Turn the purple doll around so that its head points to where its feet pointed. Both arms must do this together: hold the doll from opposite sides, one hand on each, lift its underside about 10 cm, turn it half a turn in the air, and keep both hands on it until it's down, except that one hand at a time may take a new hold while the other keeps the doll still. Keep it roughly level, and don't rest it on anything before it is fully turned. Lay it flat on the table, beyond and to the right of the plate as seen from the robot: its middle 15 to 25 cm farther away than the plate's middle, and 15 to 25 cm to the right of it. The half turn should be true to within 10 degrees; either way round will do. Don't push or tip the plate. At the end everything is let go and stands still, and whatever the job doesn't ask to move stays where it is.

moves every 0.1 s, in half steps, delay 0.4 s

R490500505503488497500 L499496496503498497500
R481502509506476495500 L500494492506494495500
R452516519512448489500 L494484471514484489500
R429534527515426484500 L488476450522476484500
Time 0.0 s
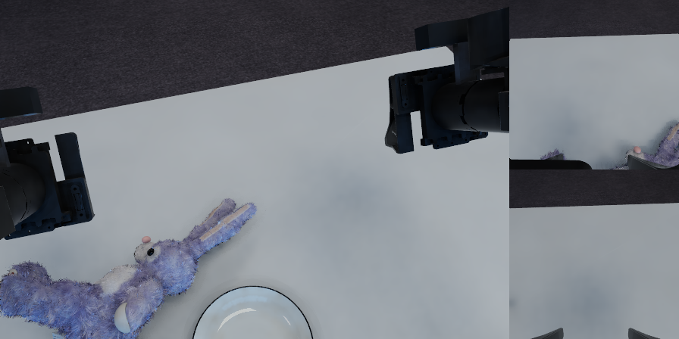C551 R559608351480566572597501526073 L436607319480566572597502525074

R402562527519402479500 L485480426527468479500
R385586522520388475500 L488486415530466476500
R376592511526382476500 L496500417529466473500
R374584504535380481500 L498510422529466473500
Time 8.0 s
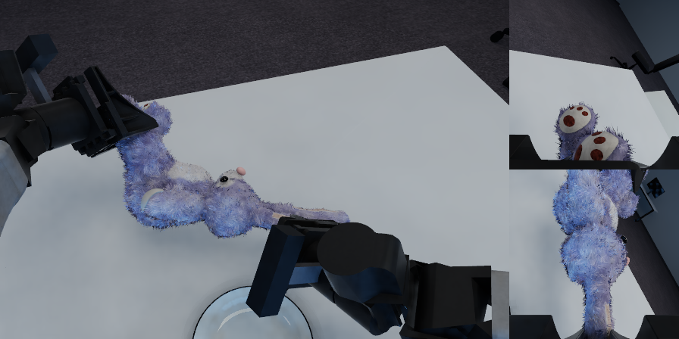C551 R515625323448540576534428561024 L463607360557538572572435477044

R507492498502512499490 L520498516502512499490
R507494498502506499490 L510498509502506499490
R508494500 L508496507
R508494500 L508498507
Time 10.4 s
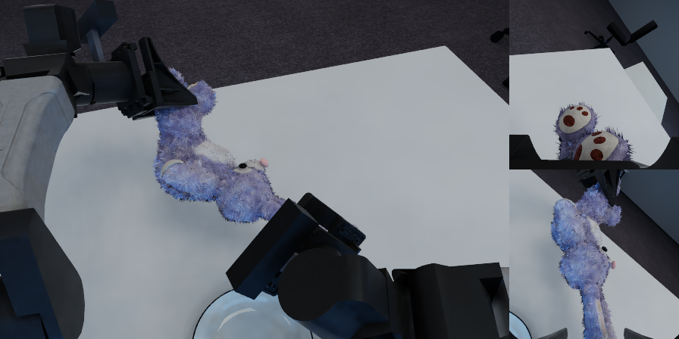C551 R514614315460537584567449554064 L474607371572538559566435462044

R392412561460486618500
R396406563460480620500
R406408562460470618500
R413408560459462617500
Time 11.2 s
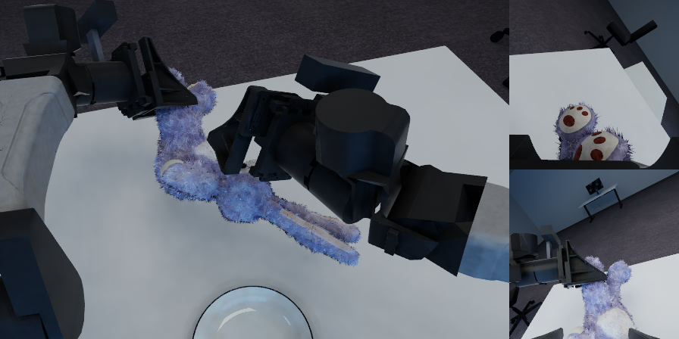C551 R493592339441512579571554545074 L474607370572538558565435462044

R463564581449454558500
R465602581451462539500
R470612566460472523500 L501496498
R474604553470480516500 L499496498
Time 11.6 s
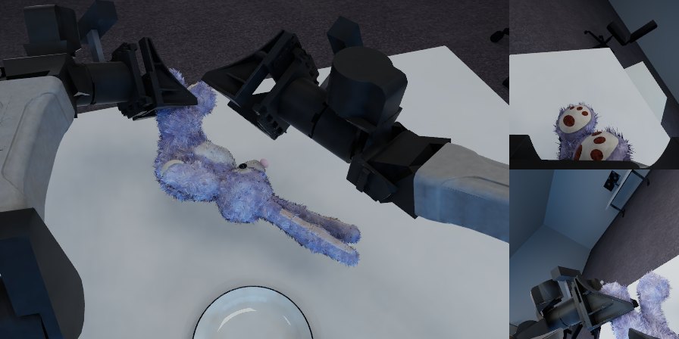C551 R488587355428499570531589534074 L474608370572538558565435462044

R481566528484486510500
R488536517493492508500
R494510507500494506500
R496498505502494507500
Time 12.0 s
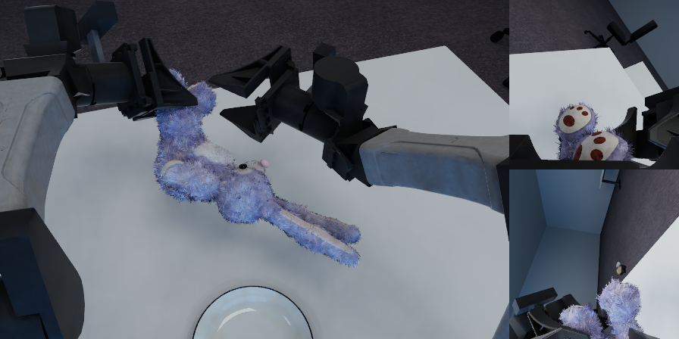C551 R484609372421506561513599507074 L474607370572538558565435462044

R497502503501494504500
R498508501499494504500
R496512501499494504500
R498512501499494504500
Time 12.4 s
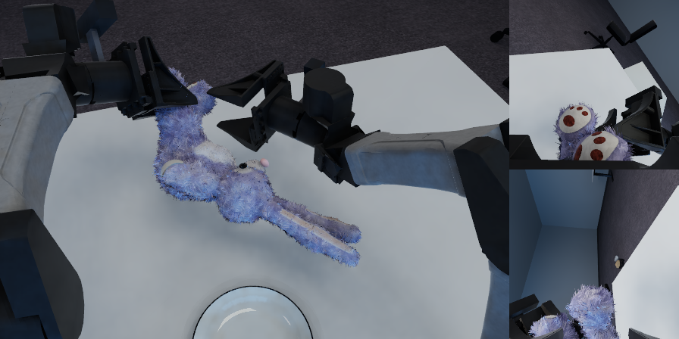C551 R483613374420507560512599504074 L474607370572538559565435462044

R498512501
R498510499
hold
hold
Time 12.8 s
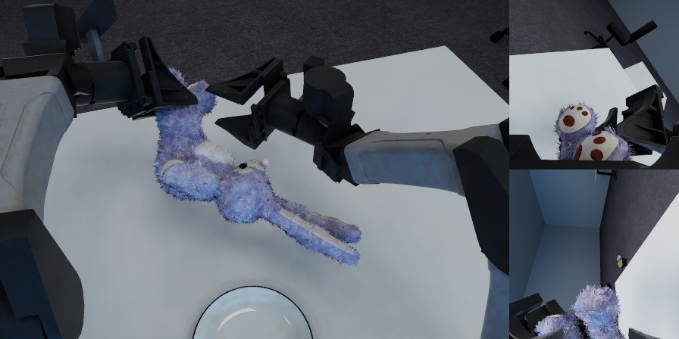C551 R483612374420505559510599505074 L474607370572538559565435462044

hold
hold
hold
hold
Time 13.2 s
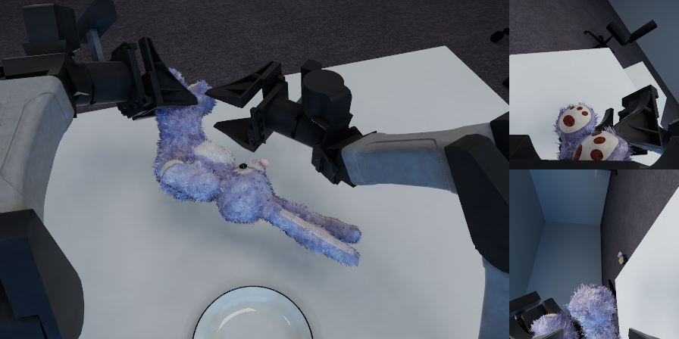C551 R482614374418505557509599505074 L474607370572538558565435462044

R502504501
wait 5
R496506505499502496500
R493510508500504494500
R475510520503504490500
R462508530503504489500
R452506534503504489500
R446508528503502490500
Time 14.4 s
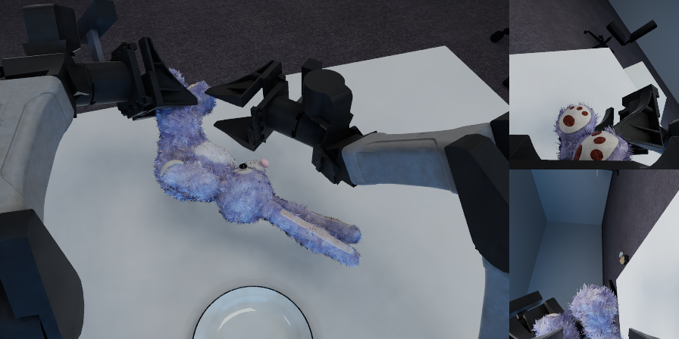C551 R482613374418504557509600505074 L474607370572538558565435462044

R458510515502500494500
R470512510
R486514504498502493500
R491508503
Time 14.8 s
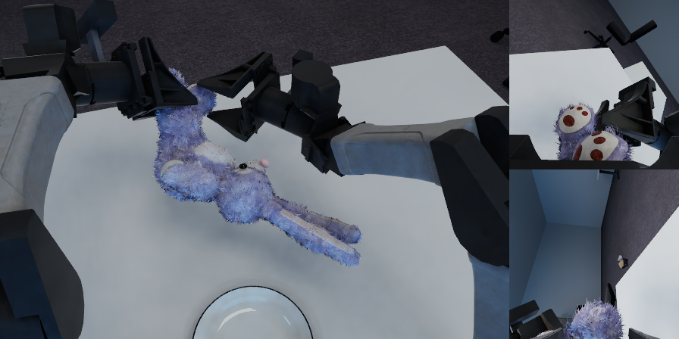C551 R478612379419504559510599508074 L474607370572538558565435462044

R492504500
R492504498
R492504498
R492504498
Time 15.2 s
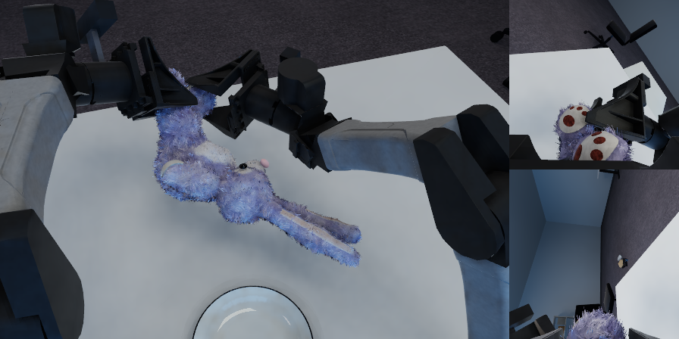C551 R474613381419504559511599508074 L474607370572538558565435462044

R492502498501500496460
R494502498501500498460
R498502499500500500460
R502504501500500500460
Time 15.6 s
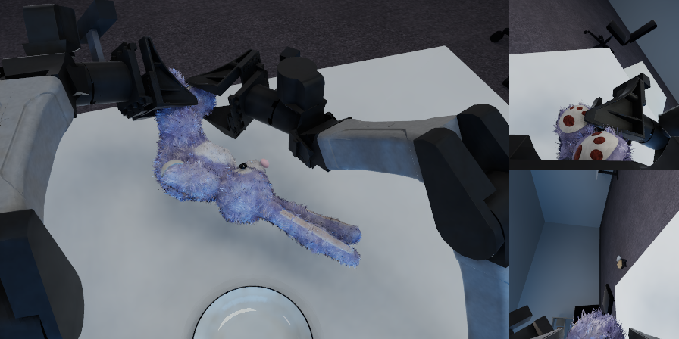C551 R473614381419505559512599507074 L474607370572538558565435462044

R500504500500500500460
R500504500500500500460
R500504500500500500460
R500504500
